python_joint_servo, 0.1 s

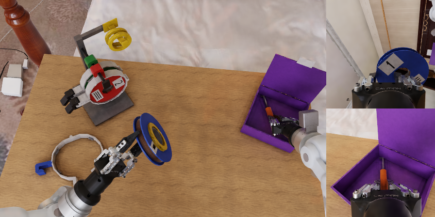R joints 12 33 -65 76 87 -22 2, 691 -322 123, 68 23 -70, 31 -95 -1, 17. L joints 10 -23 64 -125 23 15 -56, 424 53 423, 66 -58 47, 23 -44 -87, 43. Camera 154 -41 1076, 47 8 -88, 16 -99 0
right.servo_j([0.205, 0.571, -1.132, 1.330, 1.524, -0.380, 0.033])
right.gripper.move(0.017)
left.servo_j([0.176, -0.396, 1.125, -2.187, 0.407, 0.266, -0.969])
left.gripper.move(0.043)

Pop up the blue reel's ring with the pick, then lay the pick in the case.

right.servo_j([0.203, 0.570, -1.133, 1.324, 1.526, -0.373, 0.022])
right.gripper.move(0.034)
left.gripper.move(0.000)
